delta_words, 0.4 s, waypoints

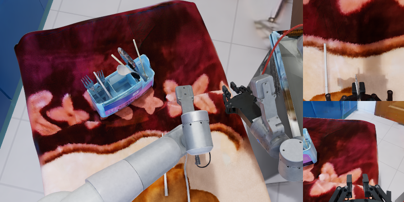R 205 923 374, -38 42 82, 91 0 42, 17. L 95 1041 241, -1 100 10, 99 0 15, 4. Camera 1097, 0 94 35, 100 0 0

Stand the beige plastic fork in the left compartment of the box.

R right 0 open 1 L left 75 up 96 away 75 tipaway 23 ccw 2 close 4
